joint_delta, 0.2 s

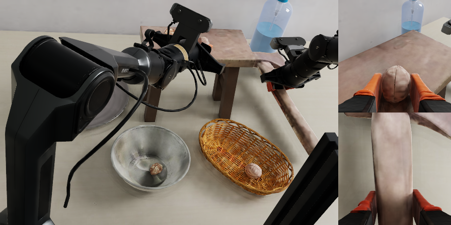R joints -8 118 -75 6 29 -8, 469 -274 55, 45 6 -89, 13 -99 0, 38. L joints -38 102 -61 1 -17 -1, 414 -14 214, 76 -57 -32, -61 -79 -3, 31. Camera -263 201 704, 68 -18 -71, -11 -98 14

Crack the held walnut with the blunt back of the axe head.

R500384495486529494462 L500500499496502503493
